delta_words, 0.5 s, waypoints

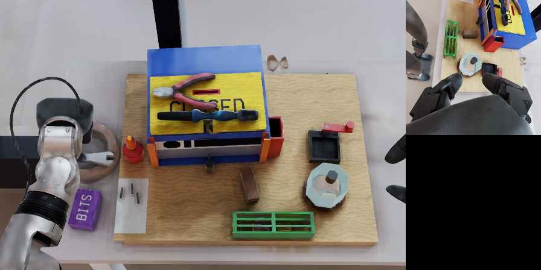R 261 704 289, -63 74 25, 2 -31 95, 30, tips -12 57 127, -13 96 125, -47 34 57. L -214 817 385, 15 97 -17, 9 16 98, 25, tips 25 61 120, 28 92 125, 51 33 44. Camera 892, -1 89 45, 100 1 0

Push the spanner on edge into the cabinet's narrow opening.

R right 0 tipaway 0 open 6t500500500i500500500 L left 19 down 7 away 3 ccw 1 tipleft 7 open 7t500500500i500500500
